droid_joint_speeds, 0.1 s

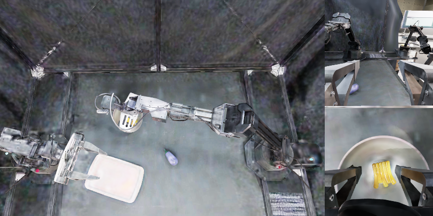R joints -14 43 -37 0 60 0, 154 145 85, 10 39 -92, 97 -24 0, 52. L joints -12 -54 73 -1 -20 -3, -65 183 283, -23 -97 2, -97 23 9, 65. Camera -153 2 996, 36 -2 -93, -1 -100 1

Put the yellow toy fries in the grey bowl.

[-0.01, -0.07, 0.04, 0.01, -0.01, 0.04, 0.21, 0.00, 0.00, 0.00, 0.00, 0.00, 0.00, 0.00]
